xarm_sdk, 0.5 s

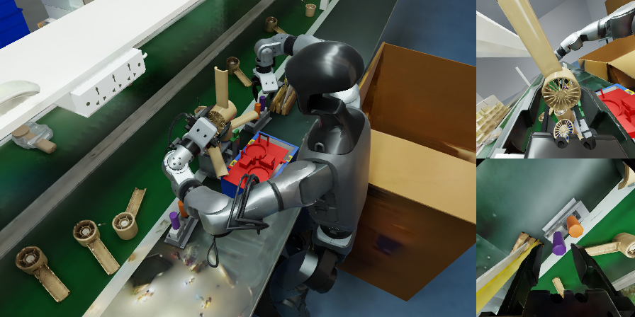R 294 -277 105, -7 5 -100, 78 63 -2, 44. L 274 36 260, -11 -98 14, -86 2 -51, 55. Camera -78 568 801, 33 -59 -74, -87 -48 0
right.set_servo_cartesian([293.9, -276.9, 105.4, -178.9, -4.6, 128.6])
right.set_gripper_position(456)
left.set_servo_cartesian([273.9, 35.5, 259.8, -74.1, -58.3, 159.8])
left.set_gripper_position(572)

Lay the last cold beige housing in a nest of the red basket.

right.set_servo_cartesian([302.2, -245.2, 152.6, -194.2, -13.6, 127.1])
right.set_gripper_position(848)
left.set_servo_cartesian([273.7, 35.4, 259.5, -73.9, -58.3, 159.6])
left.set_gripper_position(149)
